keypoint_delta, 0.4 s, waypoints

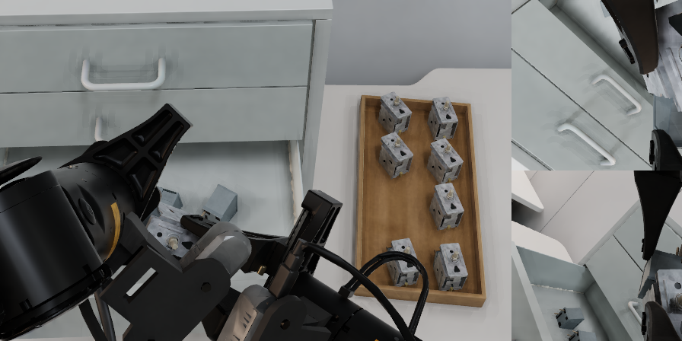R -40 478 290, -79 5 61, 43 -68 60, 25. L -94 457 318, 2 76 66, -69 48 -54, 19. Camera 765, 1 80 60, 100 -1 0

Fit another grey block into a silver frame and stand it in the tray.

R500500500510482516489517485 L494505492527482520494495502
